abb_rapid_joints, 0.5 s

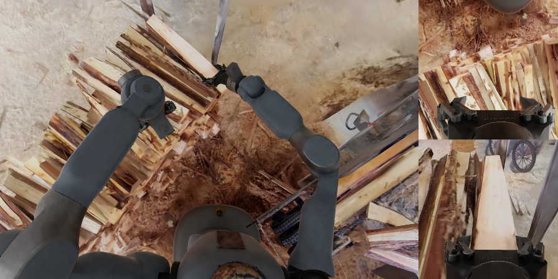R joints -153 -79 98 48 95 -16 -12, 777 90 900, 53 59 -61, 74 -67 0, 77. L joints 78 68 -50 -96 -42 -25 66, 469 243 1130, 14 10 -98, -60 80 0, 94. Camera 220 59 1937, 23 1 -97, 4 -100 0
T_ROB_R: MoveAbsJ [-152.6,-79.0,97.8,47.7,94.7,-16.4,-12.0], vmax, fine, tool0;
T_ROB_R: g_MoveTo 77.1;
T_ROB_L: MoveAbsJ [78.2,67.8,-50.3,-96.1,-41.8,-25.2,66.3], vmax, fine, tool0;
T_ROB_L: g_MoveTo 94.3;

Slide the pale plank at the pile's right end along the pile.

T_ROB_R: MoveAbsJ [-150.0,-66.4,96.6,64.7,93.2,-13.6,-8.8], vmax, fine, tool0;
T_ROB_R: g_MoveTo 36.1;
T_ROB_L: g_MoveTo 95.0;
